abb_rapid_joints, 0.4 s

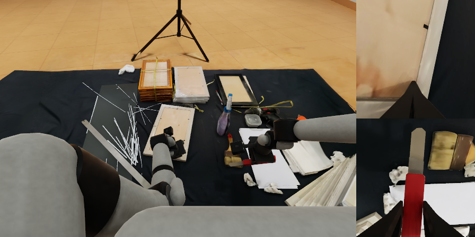R joints -58 48 -91 -89 8 30 -33, 432 -245 145, 7 -1 -100, 100 -1 7, 23. L joints 4 -24 16 -72 -15 50 -20, 548 35 25, 43 -42 -80, 7 -87 49, 0. Torso joints 21. Base. Camera 64 60 751, 70 -1 -71, 0 -100 1
T_ROB_R: MoveAbsJ [-57.7,48.2,-90.8,-88.9,8.2,30.1,-33.4], vmax, fine, tool0;
T_ROB_R: g_MoveTo 23.1;
T_ROB_L: MoveAbsJ [3.8,-24.4,15.7,-72.2,-14.8,49.8,-20.2], vmax, fine, tool0;
T_ROB_L: g_MoveTo 0.0;
Set_torso [21.1];
Set_base [0.0,0.0,0.0];

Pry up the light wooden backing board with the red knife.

T_ROB_R: g_MoveTo 0.0;
T_ROB_L: MoveAbsJ [4.8,-26.4,13.9,-72.0,-15.4,51.6,-18.7], vmax, fine, tool0;
Set_base [0.0,0.0,0.1];
